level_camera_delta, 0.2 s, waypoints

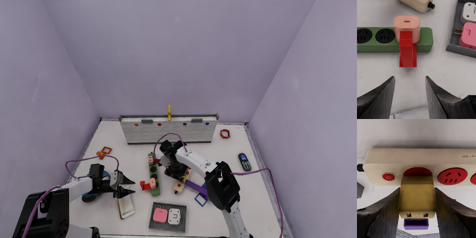R 46 822 344, 4 100 -2, 44 0 90, 41. L -209 806 287, 95 25 19, 20 -2 -98, 40. Camera 880, 2 72 69, 100 -3 0

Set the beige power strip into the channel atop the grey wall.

R500496500500500499459 L500500500500500500523
